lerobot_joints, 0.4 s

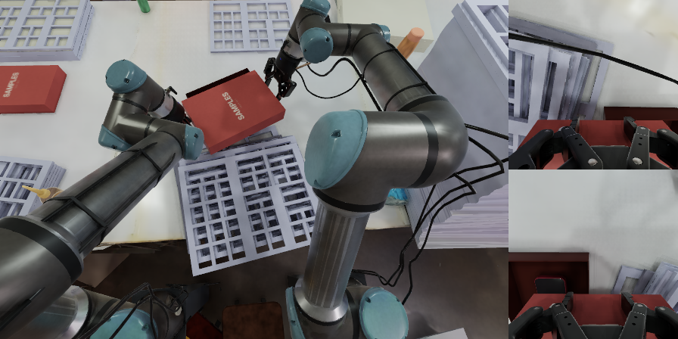R joints 86 -50 66 -96 -72 -122, 715 -112 117, -15 31 -94, -89 -46 -1, 71. L joints 72 -76 113 -140 -103 43, 569 172 118, 15 -29 -95, 89 46 0, 68. Camera 133 19 804, 37 -6 -93, -7 -100 4
{"right_j1.pos": 86.3, "right_j2.pos": -49.9, "right_j3.pos": 66.4, "right_j4.pos": -96.2, "right_j5.pos": -72.4, "right_j6.pos": -122.2, "right_grip.pos": 81, "left_j1.pos": 71.7, "left_j2.pos": -75.9, "left_j3.pos": 112.6, "left_j4.pos": -140.3, "left_j5.pos": -103.1, "left_j6.pos": 42.9, "left_grip.pos": 78}

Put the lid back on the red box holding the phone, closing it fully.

{"right_j1.pos": 87.8, "right_j2.pos": -30.7, "right_j3.pos": 34.4, "right_j4.pos": -83.7, "right_j5.pos": -71.9, "right_j6.pos": -120.8, "right_grip.pos": 81, "left_j1.pos": 76.0, "left_j2.pos": -62.1, "left_j3.pos": 95.3, "left_j4.pos": -136.1, "left_j5.pos": -103.9, "left_j6.pos": 47.2, "left_grip.pos": 78}
